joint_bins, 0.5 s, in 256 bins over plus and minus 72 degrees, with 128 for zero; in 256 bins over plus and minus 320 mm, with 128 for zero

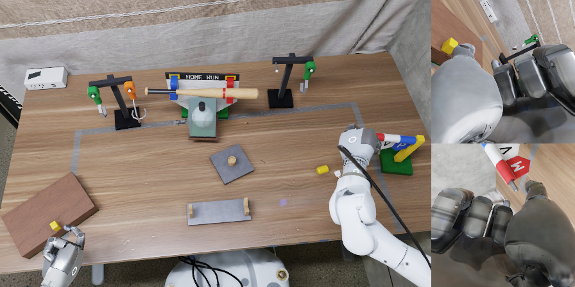R joints -60 -61 -28 -128 -103 -46 64, 510 -403 185, 23 -70 -68, -83 23 -51, 38, tips -52 -136 240, -48 -183 240, -21 -138 141, 0 -139 138, 20 -145 131. L joints 113 27 -34 -120 146 4 33, 371 458 137, 84 51 -16, 53 -83 15, 37, tips -54 137 236, -52 183 236, -21 140 139, 0 142 135, 20 148 127. Camera 115 69 1030, 47 -6 -88, -13 -99 0

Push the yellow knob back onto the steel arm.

128 115 147 139 213 177 99 112 128 128 128 128 128 128 128 128 128 128 128 128 128 128 128 128 128 128 128 128 128 128 107 128 128 128 128 128 128 128 128 128 128 128 128 128 128 128
